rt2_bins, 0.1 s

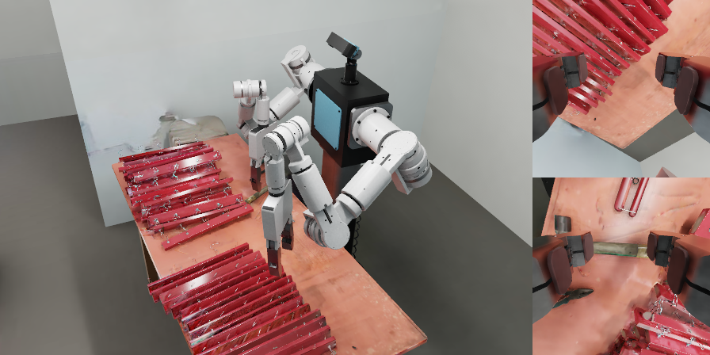R 287 -162 75, 2 6 -100, 84 54 5, 85. L 436 430 204, -9 -2 -100, -67 -73 7, 102. Camera 871 1474 1298, -28 -78 -56, -94 34 0

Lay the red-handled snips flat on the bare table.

0 127 132 127 128 128 124 41 128 128 128 128 128 128 0
